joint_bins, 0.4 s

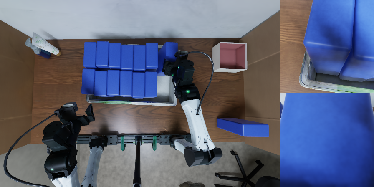R joints 7 99 83 -21 -1 13, 506 -186 242, 78 11 -61, 0 -98 -18, 68. L joints 7 51 65 -56 2 2, 255 281 298, 73 8 -68, 10 -99 -1, 93. Camera 289 -12 867, 6 0 -100, -1 -100 0

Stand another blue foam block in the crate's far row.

126 128 126 129 127 125 153 128 128 128 128 128 128 255
